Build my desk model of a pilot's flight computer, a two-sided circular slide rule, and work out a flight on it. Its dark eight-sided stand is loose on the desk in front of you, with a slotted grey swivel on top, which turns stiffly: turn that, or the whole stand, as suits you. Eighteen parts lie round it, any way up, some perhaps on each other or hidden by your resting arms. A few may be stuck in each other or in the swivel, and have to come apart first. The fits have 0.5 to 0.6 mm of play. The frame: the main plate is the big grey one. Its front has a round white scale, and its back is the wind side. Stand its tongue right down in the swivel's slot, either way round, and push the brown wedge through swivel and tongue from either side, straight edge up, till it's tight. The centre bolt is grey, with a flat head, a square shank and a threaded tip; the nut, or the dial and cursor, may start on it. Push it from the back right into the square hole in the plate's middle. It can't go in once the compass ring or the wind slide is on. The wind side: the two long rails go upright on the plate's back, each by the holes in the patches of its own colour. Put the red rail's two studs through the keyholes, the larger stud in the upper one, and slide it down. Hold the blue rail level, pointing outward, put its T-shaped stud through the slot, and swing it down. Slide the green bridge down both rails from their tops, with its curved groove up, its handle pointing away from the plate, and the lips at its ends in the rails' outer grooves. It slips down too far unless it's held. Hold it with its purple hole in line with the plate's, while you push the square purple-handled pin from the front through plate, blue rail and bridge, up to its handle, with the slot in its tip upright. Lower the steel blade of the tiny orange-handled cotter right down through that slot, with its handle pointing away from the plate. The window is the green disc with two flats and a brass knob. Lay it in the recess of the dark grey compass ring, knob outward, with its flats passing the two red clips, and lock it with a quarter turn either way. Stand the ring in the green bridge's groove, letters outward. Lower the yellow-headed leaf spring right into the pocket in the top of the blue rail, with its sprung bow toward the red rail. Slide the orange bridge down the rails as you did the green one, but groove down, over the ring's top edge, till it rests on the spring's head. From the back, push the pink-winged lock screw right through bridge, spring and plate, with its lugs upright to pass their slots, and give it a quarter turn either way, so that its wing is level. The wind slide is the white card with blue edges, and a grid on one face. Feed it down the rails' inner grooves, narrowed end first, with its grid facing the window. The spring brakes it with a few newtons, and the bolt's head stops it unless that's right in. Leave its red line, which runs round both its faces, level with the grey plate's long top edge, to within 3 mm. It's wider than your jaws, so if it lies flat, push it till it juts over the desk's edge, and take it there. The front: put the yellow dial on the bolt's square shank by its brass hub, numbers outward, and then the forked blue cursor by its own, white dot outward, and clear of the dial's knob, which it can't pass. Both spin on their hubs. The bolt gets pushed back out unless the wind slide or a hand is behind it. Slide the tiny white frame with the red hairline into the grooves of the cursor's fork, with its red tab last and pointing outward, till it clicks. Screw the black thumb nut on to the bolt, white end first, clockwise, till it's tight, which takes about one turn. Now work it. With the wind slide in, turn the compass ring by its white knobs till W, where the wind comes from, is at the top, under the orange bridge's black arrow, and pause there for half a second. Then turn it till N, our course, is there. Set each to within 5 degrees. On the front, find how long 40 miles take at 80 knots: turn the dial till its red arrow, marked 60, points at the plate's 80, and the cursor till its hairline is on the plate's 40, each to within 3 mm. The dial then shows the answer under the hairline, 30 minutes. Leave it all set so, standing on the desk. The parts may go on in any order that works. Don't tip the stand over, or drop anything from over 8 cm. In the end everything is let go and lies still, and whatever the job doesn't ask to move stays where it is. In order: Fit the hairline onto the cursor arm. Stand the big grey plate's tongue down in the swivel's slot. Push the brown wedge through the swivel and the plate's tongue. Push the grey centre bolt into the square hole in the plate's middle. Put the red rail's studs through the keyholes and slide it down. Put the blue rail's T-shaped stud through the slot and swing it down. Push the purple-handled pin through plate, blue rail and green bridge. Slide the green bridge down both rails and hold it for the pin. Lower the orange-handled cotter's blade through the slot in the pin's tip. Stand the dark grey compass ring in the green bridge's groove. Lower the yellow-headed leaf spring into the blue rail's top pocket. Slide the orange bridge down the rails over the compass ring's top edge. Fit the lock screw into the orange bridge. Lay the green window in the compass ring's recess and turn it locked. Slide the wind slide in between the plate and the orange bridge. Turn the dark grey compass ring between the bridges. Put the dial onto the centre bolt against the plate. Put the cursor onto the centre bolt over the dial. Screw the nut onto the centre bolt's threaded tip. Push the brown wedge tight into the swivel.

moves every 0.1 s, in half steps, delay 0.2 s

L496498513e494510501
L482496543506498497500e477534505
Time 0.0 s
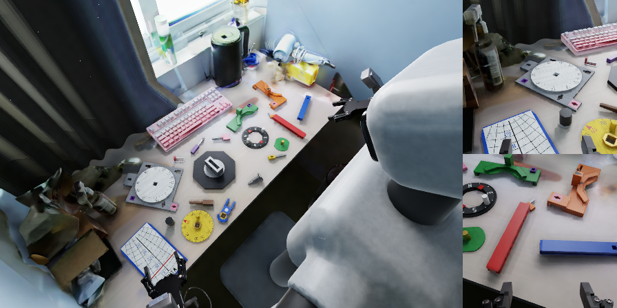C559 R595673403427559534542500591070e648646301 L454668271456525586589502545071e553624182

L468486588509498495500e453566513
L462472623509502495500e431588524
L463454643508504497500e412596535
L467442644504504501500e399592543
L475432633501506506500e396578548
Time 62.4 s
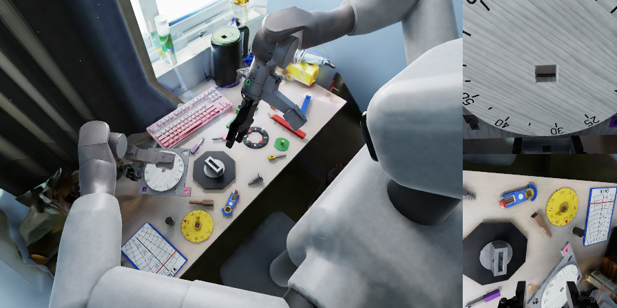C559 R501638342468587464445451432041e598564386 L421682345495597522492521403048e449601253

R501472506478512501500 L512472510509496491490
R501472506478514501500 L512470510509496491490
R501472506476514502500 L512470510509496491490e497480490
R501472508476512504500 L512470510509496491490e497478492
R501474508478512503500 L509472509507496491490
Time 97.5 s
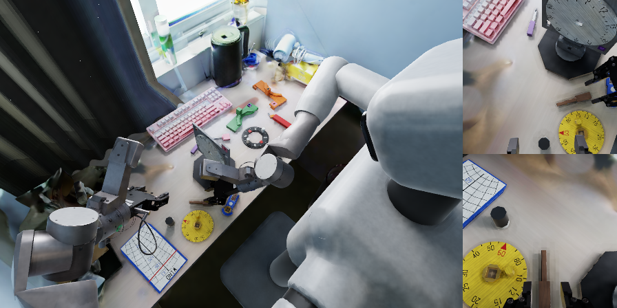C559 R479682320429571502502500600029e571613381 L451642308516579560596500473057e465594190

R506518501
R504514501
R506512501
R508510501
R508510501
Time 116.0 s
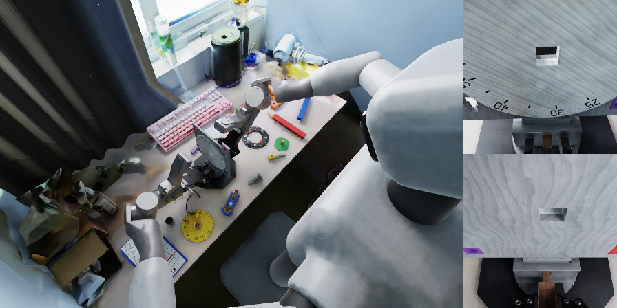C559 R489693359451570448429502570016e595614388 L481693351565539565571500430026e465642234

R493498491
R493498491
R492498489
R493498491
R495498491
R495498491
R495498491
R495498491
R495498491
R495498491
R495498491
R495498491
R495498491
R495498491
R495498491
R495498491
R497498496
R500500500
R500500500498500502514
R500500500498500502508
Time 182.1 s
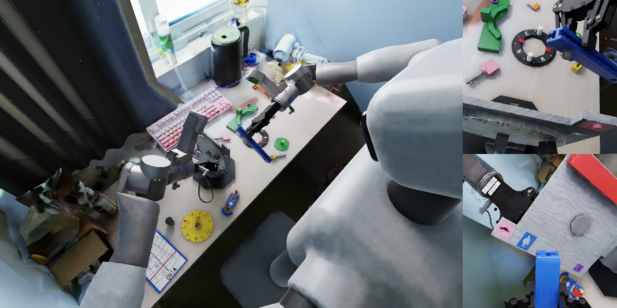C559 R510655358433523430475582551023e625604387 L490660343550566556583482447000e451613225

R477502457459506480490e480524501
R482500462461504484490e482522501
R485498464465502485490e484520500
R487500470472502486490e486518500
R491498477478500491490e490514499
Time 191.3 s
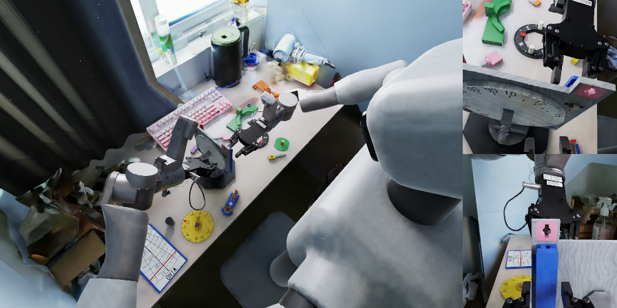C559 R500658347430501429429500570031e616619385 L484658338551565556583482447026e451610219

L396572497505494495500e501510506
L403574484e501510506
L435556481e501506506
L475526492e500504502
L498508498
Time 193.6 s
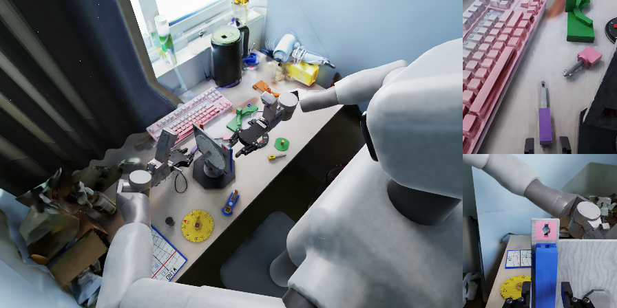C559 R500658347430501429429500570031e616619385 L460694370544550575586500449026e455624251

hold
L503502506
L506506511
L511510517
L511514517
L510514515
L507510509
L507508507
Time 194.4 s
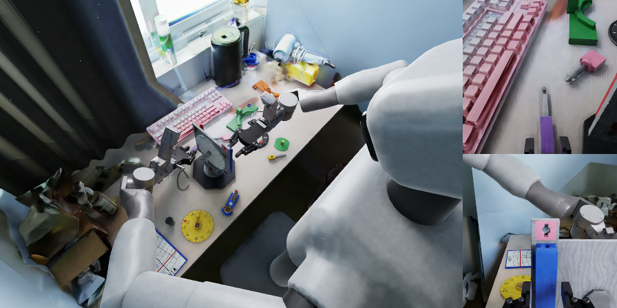C559 R500658347430501429429500570031e616619385 L462695374544550575586501449026e456625254

L505510507
L505510509
L505508507
L507508505
L505508503
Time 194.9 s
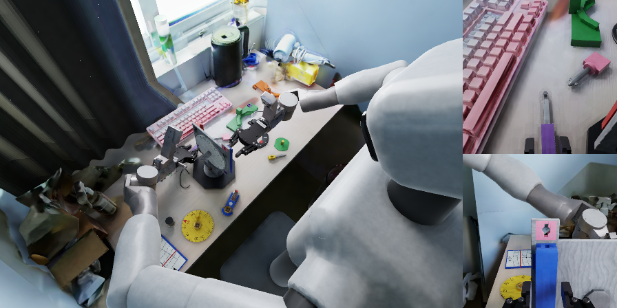C559 R500658347430501429429500570031e616619385 L463697376544550575586501450026e457626257

L502506502500500500474
L502504500500500500474
L502504498500500500486
L502504498500500500487
L502504498500500500487
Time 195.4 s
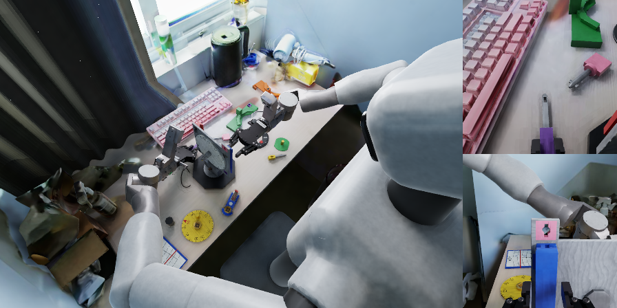C559 R500658347430501429429500570031e616619385 L464697377544550575586501449014e458626258

hold
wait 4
L500496498
L500488498
L498480500
L496474503
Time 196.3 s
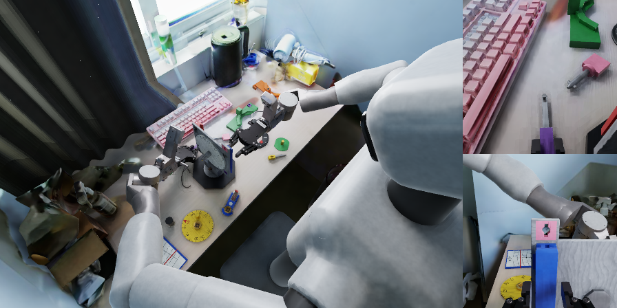C559 R500658347430501429429500570031e616619385 L465697377544550575586501449013e458626257

L496480503
L494488503
L494494503
L494494503
L494494503
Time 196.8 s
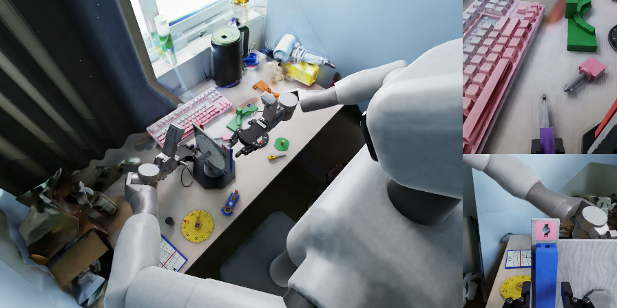C559 R500658347430501429429500570031e616619385 L465695376544550575586501449013e457625256

L497492505
L497492505
L497492505
L497492505
L497492505
L497494505
L498496502
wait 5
R500500500502500502500e500498500
R500502500511496504500e496496503
R500504502522490509500e490494503
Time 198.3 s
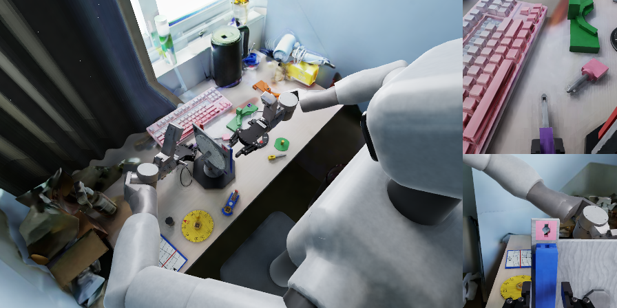C559 R500658347430501429429499570031e616619385 L464694377544550575586501449013e456625256

R499504506532486513500e485492506
R498508510541484516500e481488507
R496512517549480519500e477486509
R498518525553476518500e473484510
R497522535557474518500e471482510
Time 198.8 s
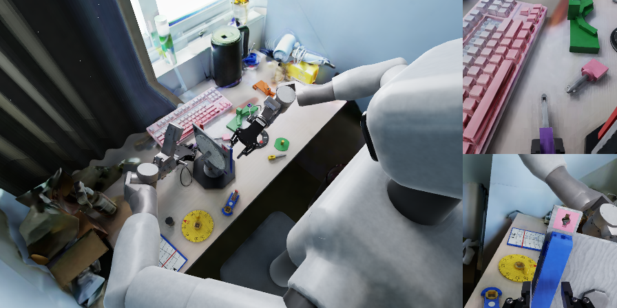C559 R501662348439518423422470555031e612616387 L464694377544550575586501449013e456625256

R497526547561472517500e469478511
R499526559563470515500e469476511
R499526573565472513500e471474508
R498522583562474511500e473472508
R497514591560474507500e473472506
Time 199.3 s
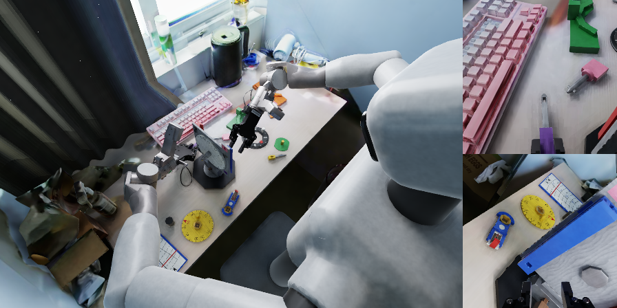C559 R503671359454550427419443512031e606612389 L464694377544550575586501449013e456625256

R498508595555476504500e473474506
R498500593551480501500e477476505
R501498587544484499500e480478503
R499492573534486499500e484480502
R498490555524492498500e488486502
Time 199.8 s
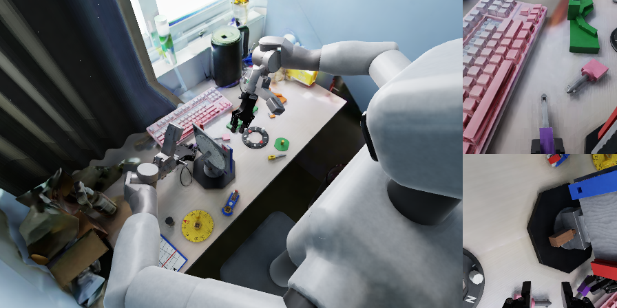C559 R504676382466581452423447464031e600606390 L464694377544550575586501449013e456625256

R497492533516496500500e494490501
R498494512506498501500e498496500
R496494503
R496496501
R498498500
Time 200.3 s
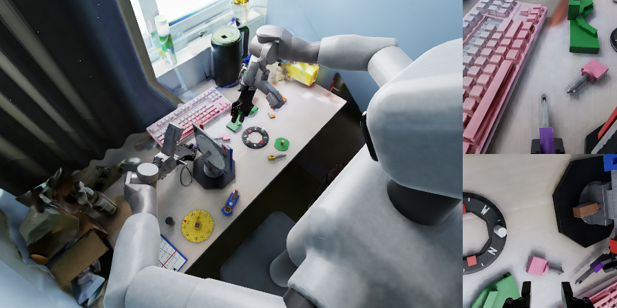C559 R505675392470588463425454452031e598604390 L464694377544550575586501449013e456625256

hold
R498496500
R498496500
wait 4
R499502504504498499500e498500500
R504510512510496499500e498502500
R507520521518494497500e500504500
R511528531524492496500e500506498
R514532542528490496500e500508498
R514530551532488495500e500510498
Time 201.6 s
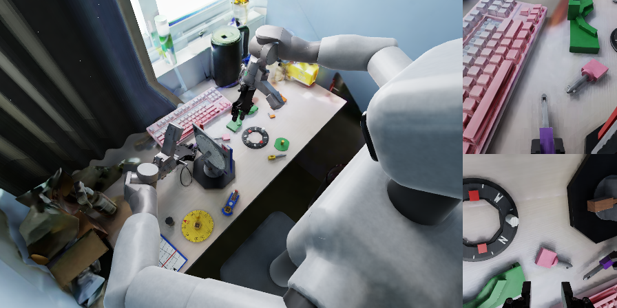C559 R506677396472592472426461445031e598604390 L464694377544550575586501449014e456625256

R512526555536486495500e500510498
R510520553536486495500e500510498
R505514550534486495500e498510498
R503510546530488496500e498510498
R502506538524490496500e498508498
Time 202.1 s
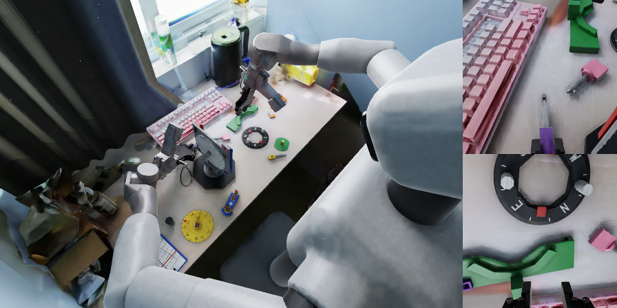C559 R509683411478598500432485428031e598606390 L464694377544550575586501449014e456625256

R500504528518492497500e500506498
R498502514510494499500e500504500
Re500504500
R499504496
R499504496
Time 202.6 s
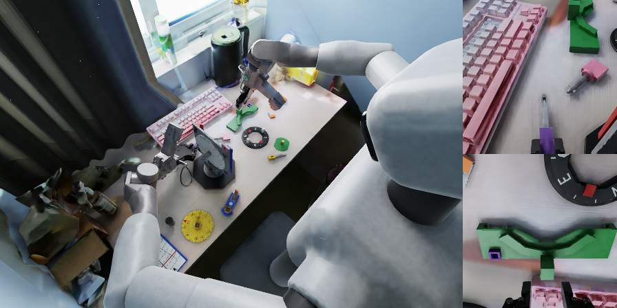C559 R510684420480597516437500422031e598607390 L464694377544550575586501449014e456625256

R500504498
hold
hold
hold
hold
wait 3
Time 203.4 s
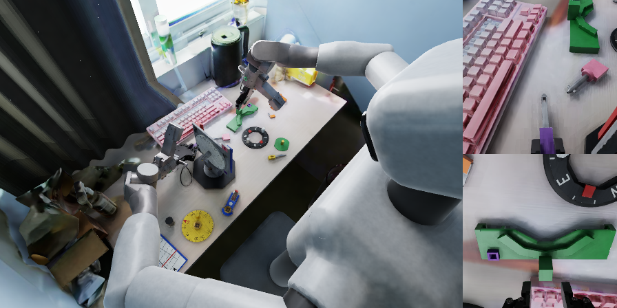C559 R509684420480597516438500422031e598607390 L464694377544550575586501449014e456625256

hold
R500506500
R498512500
R498510500
R498510500
R498512502e496482503
R498512502e495478505
R499506508
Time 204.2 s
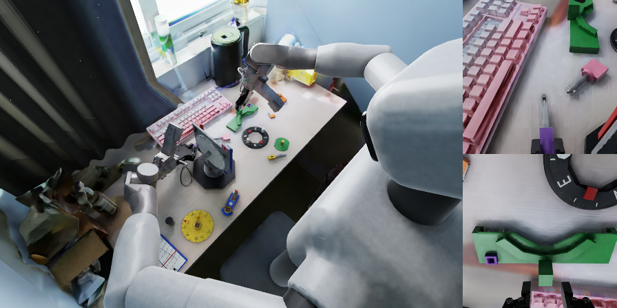C559 R509687419480597515438500422031e597608390 L464694377544550575586501449014e456625256

R497504505
R496506503
R498508502
R500508502e496484503
R498506502e496480503
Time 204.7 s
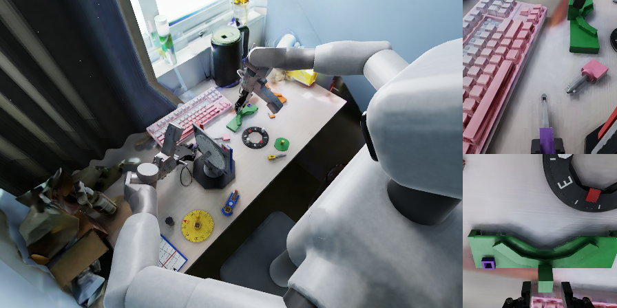C559 R509689420480597516438500422031e596606390 L464694377544550575586501449014e456625256

R497502507
R497504505
R498506502
R498508502
R498508502e496488501
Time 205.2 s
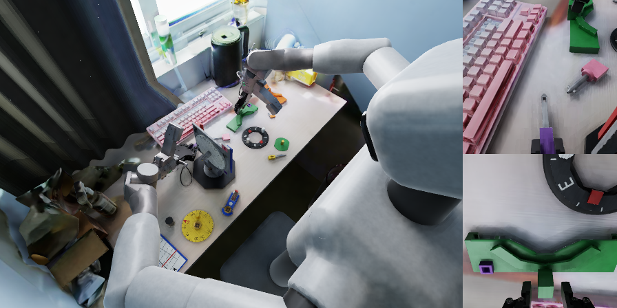C559 R508691420480597516438500422031e594604390 L464694377544550575586501449014e456625256

R498508502e494484503
R499502506
R497500505
R499498504502500502469
R498498502502500502469
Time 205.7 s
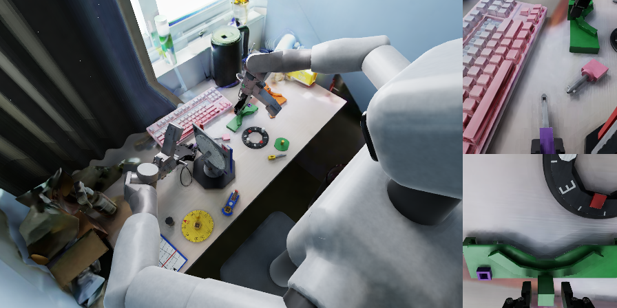C559 R508693420480597515438500422031e593603390 L464694377544550575586501449014e456625256

R500498500500500502482
R500500500500502500485
R500500502500502500485
R498498502500500500485
hold
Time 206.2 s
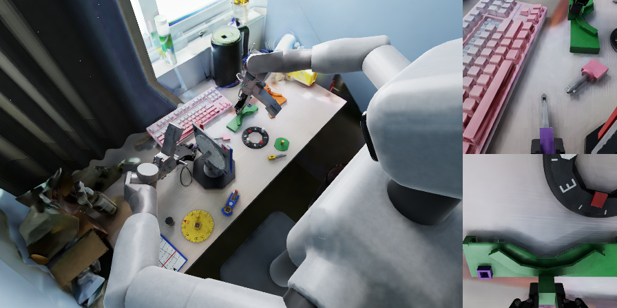C559 R508693421480597516438500422016e593603390 L464694377544550575586501449014e456625256

hold
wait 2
L496490501500498498490e497498496
L487466506505492495490e494494485
L473430510511486492490e487490468
L461396508515480490490e483484450
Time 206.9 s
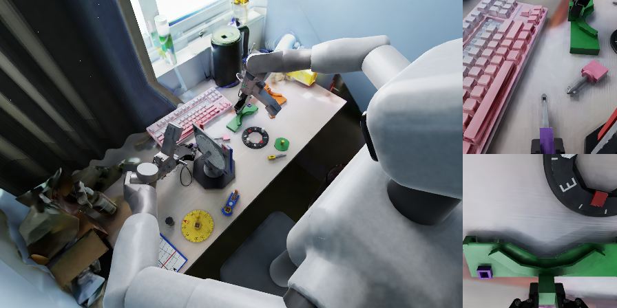C559 R508693421480597516438500422016e593603390 L463691377543548577587500451014e455624253

L448360504518476487490e480480436
L445332494523474489490e481474424
L443310482525474490490e483470416
L452300465523476495490e489466411
L464294449524478500490e494462408
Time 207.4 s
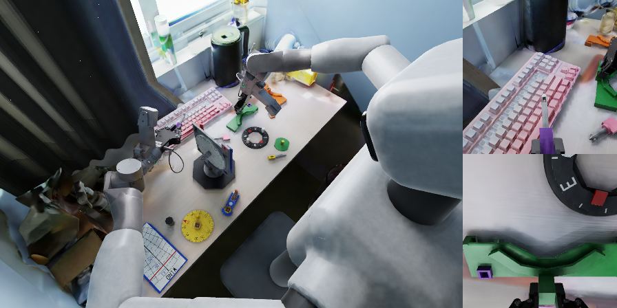C559 R508693421480597516438500422016e593603390 L452660378530532590595497469013e452619240

L484302436521484505490e501460409
L500320429517486508490e508460416
L516340429514488512490e511462424
L530372433510492515490e514466433
L534402442506494515490e514470445
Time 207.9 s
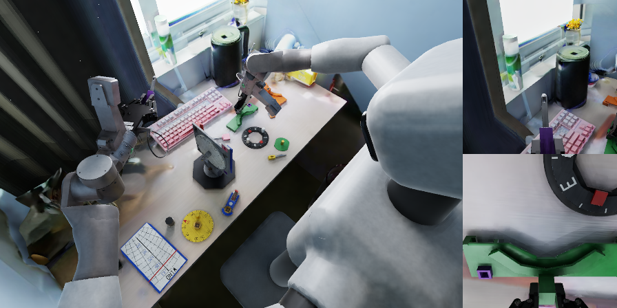C559 R508693421480597516438500422016e593603390 L445612363513516598599502486013e452610219

L530434455502496512490e512478460
L520462473501498508490e509486476
L506486489e504494489
hold
hold
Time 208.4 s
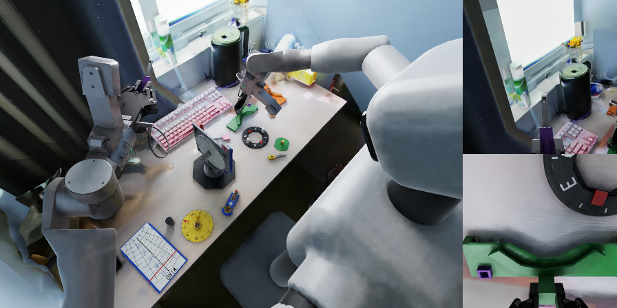C559 R508693421480597516438500422016e593603390 L452593352508513599599512491014e454604207

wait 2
L512512498496504503490e500500500
L542544496483514509490e498502502
L573584485466524517490e497504507
L591610470457530521490e497504508
L590620454451532521490e497504508
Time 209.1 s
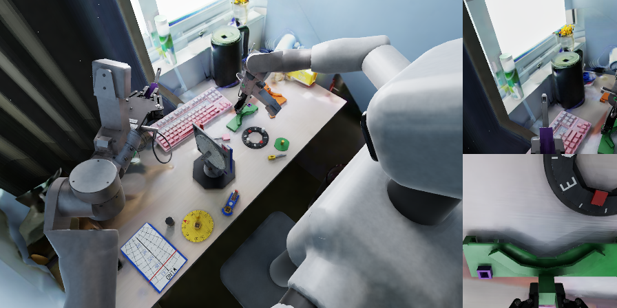C559 R508693421480597516438500422016e593603390 L457599351513522597597516483014e454604207

L576622442448528520490e496506511
L558602439454520515490e497506508
L542576445465514511490e499504506
L525544464479508505490e499502504
L512518486490504501490e498502502
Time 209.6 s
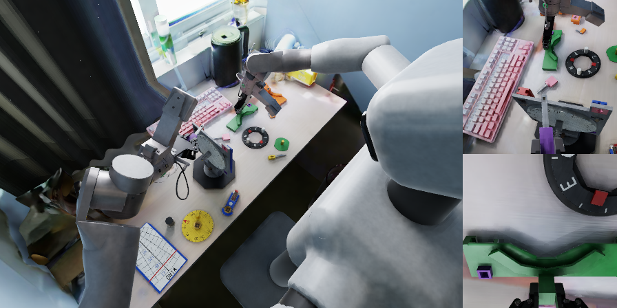C559 R508693421480597516438500422016e593603390 L475628337525563573587518454014e454605209

L504504499
hold
hold
hold
hold
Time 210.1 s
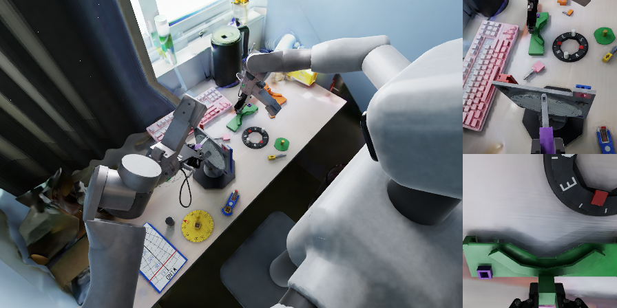C559 R508693421480597516438500422016e593603390 L477632334526568568585516451014e453605210

hold
R500494500
R500486500
R500480498
R500480500
R500488500
R502496500e502488502
Re500490502
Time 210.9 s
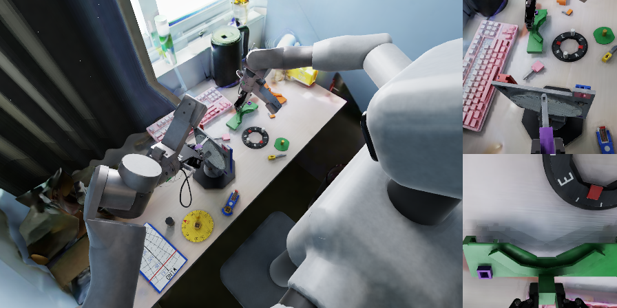C559 R508690421480597516438500422016e593601390 L477632334526569568585516450014e453605210

hold
hold
R495498497498502502490e502500500
R489494496497506507490e506502501
R481488493494514513490e510506501
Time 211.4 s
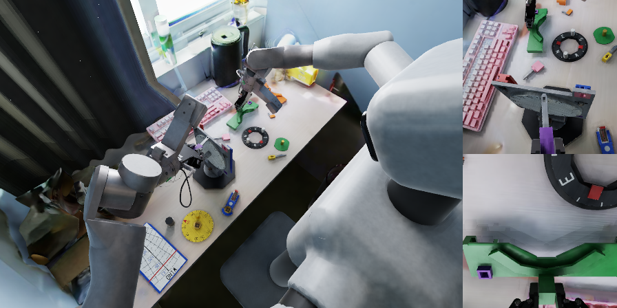C559 R508689421480597516437500422016e594600390 L477632334526569568585516450014e453605210

R476484489488520518490e516508500
R472478488483526521490e518510501
R470470488481534523490e520512501
R472464490477540524490e526514500
R476460491471544524490e528516500
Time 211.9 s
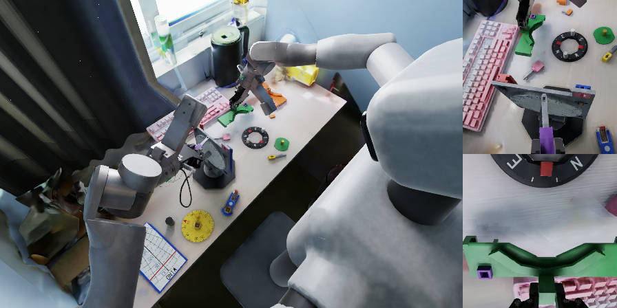C559 R501684418468594511426482436016e597601391 L477632334526569568585516450014e453605210

R483454494467548523490e530516500
R493452493464550519490e532514497
R501450490460550516490e534514497
R508448485456548515490e536514497
R515446482451546511490e536512495
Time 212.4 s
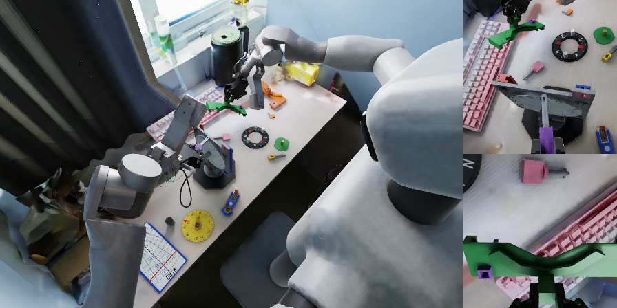C559 R496672416452588502413453482016e604605390 L477632334526569568585516450014e453605210

R523446474449542508490e536512495
R524442468446538506490e534510495
R526440460446532504490e533508493
R530438457448524502490e531506493
R529436453450518501490e529506494
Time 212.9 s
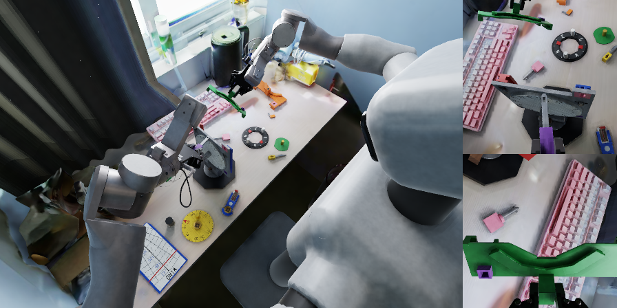C559 R500657408443580483421452539016e612607389 L477632334526569568585516450014e453605210

R528434455454514501490e527506494
R528436455458510500490e523504495
R526442460464506501490e521502495
R524452468472504500490e518502495
R517466477480502499490e512502496
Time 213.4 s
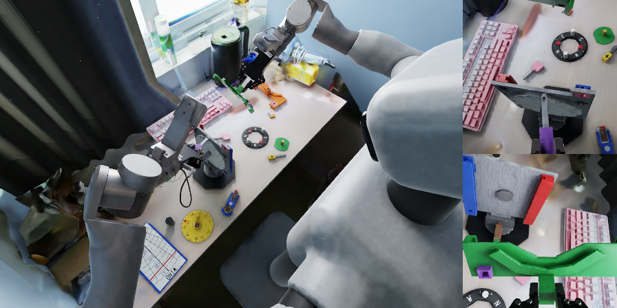C559 R507639396438567458429476566016e619608388 L477632334526569568585516450014e453605210

R510480486488500500490e508502497
R505494495e506502499
hold
hold
hold
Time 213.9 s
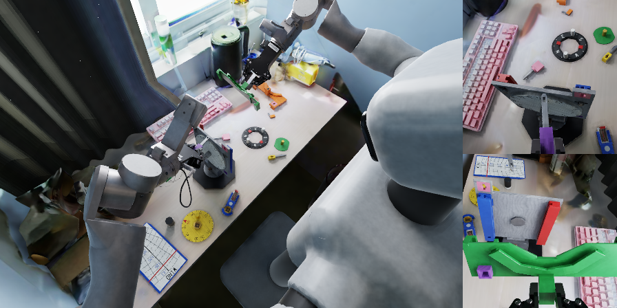C559 R510633392438561450429485569016e620610387 L477632334526569568585516450014e453605210

hold
R495506491498500502490e498508498
R473518466491496505490e485528496
R451534430481492509490e467554493
R437544404473490512490e457580482
R436546392468492513490e457596470
R440542394462496514490e461600457
R454534408462500514490e472594450
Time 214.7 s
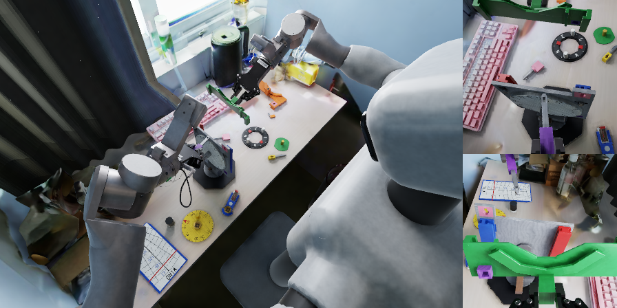C559 R500639378436549440428489568016e615620384 L477632334526569568585516450014e453605210

R467526430467504511490e484576450
R482516458479504507490e493548465
R493508481492500503490e496520484
R497500494
hold
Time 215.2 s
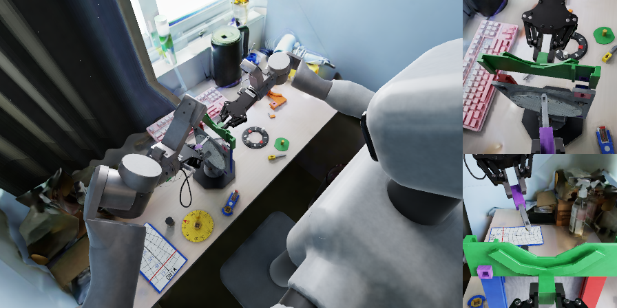C559 R491645361432526432429500570016e610638375 L477632334526569568585516450014e453605210

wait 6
R500500502
hold
R500504502
R500508500e508480515
R500508500e511476517
R504512501
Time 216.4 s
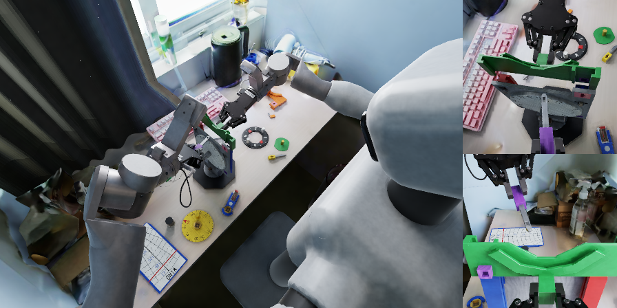C559 R490645361432525431429499570016e609638375 L477632334526569568585516450014e453605210

R502510502
R500510500
R500510500
R502510500e506484511
R502510500e506482513
